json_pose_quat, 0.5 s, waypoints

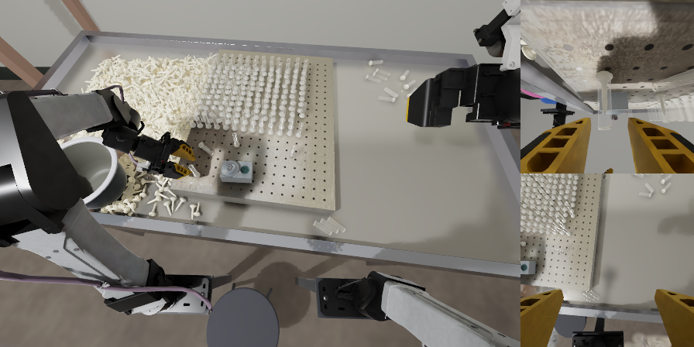R 275 -279 367, 50 -1 -86, -2 -100 0, 94. L 313 211 113, -3 -70 -71, 100 -7 3, 36. Camera 54 2 608, 43 2 -90, 2 -100 -1
{"right": {"position": [0.275, -0.279, 0.367], "rotation": [0.001, 0.965, -0.008, 0.261], "gripper": 0.094}, "left": {"position": [0.313, 0.211, 0.113], "rotation": [0.267, 0.681, 0.627, -0.269], "gripper": 0.036}}

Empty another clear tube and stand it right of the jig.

{"right": {"rotation": [0.001, 0.965, -0.008, 0.262]}, "left": {"position": [0.308, 0.209, 0.104], "rotation": [0.261, 0.679, 0.626, -0.280]}}
